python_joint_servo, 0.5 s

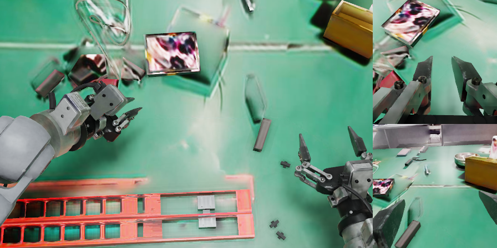R joints -99 75 34 129 12 -14 0, 428 -221 168, 96 13 -25, 15 -99 4, 88. L joints 44 -40 1 -112 -27 41 22, 505 135 117, 55 -50 -67, -76 -64 -15, 23. Camera 116 32 991, 37 0 -93, 0 -100 0
right.servo_j([-1.733, 1.307, 0.601, 2.256, 0.207, -0.236, -0.004])
right.gripper.move(0.088)
left.servo_j([0.770, -0.692, 0.016, -1.951, -0.470, 0.722, 0.388])
left.gripper.move(0.023)

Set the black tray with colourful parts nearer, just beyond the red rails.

left.servo_j([-0.138, -1.040, 0.822, -1.174, -0.246, 0.569, 1.103])
left.gripper.move(0.022)
